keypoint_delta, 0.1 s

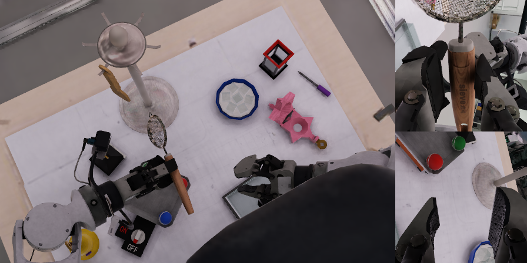R 85 942 108, -92 38 6, -20 -63 75, 45. L -55 902 126, 82 31 48, 29 -95 12, 21. Camera 1134, 0 98 21, 100 0 0

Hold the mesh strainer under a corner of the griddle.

R495507494482467514498466503 L514496505498479504512457511
